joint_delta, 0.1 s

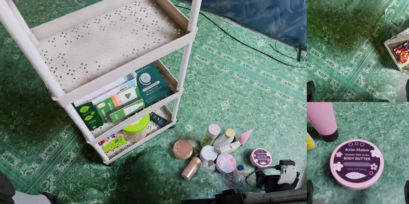R joints -89 138 44 5 -58 -89, 147 -488 69, 85 1 -53, 1 -100 0, 97. L joints 41 90 110 -89 18 36, 269 395 489, 46 -1 -89, 2 -100 2, 98. Camera -35 -34 945, 49 -2 -87, -4 -100 0

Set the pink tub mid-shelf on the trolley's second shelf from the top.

R516510489549492531501 L500500500500500500501
